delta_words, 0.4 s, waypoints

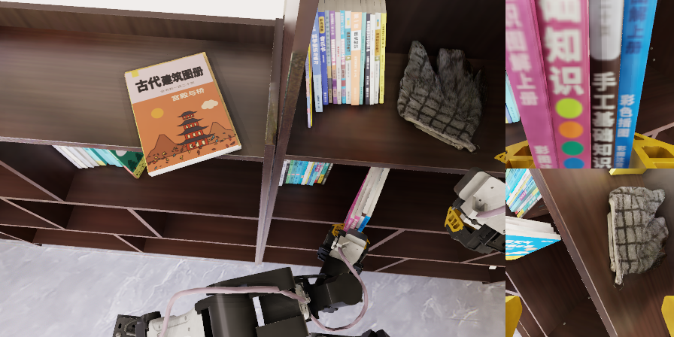R 345 449 179, -11 59 80, 45 -69 57, 94. L 235 751 186, 49 18 85, 87 -10 -48, 37. Camera 904, 0 90 43, 100 0 0

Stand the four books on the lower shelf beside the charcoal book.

R open 1 L right 16 down 5 away 109 tipaway 11 ccw 21 tipright 3 close 37
